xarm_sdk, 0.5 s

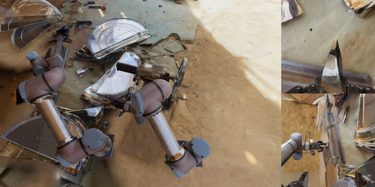R 331 315 328, 33 92 -23, -8 -21 -97, 88. L 574 918 192, 0 0 -100, -95 -31 0, 43. Camera -185 34 1357, 50 2 -87, 8 -100 2
right.set_servo_cartesian([330.6, 314.8, 328.0, -103.3, 0.3, -19.9])
right.set_gripper_position(850)
left.set_servo_cartesian([573.8, 917.8, 191.8, -179.9, -0.2, -71.9])
left.set_gripper_position(421)

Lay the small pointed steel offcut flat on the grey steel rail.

right.set_servo_cartesian([330.7, 314.8, 328.0, -103.3, 0.3, -19.9])
right.set_gripper_position(848)
left.set_servo_cartesian([535.2, 999.0, 159.0, -179.8, -0.2, -78.7])
left.set_gripper_position(35)
